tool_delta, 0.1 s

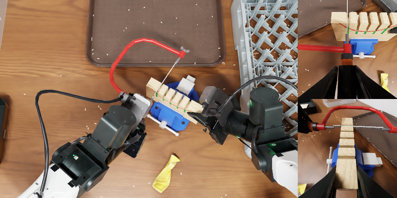R 108 782 250, -75 47 46, 52 -1 86, 27. L -34 771 220, 38 72 58, 85 -2 -53, 24. Camera 897, -1 94 34, 100 1 0

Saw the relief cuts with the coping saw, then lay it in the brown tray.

R500500500500500500473 L487501495500502500476
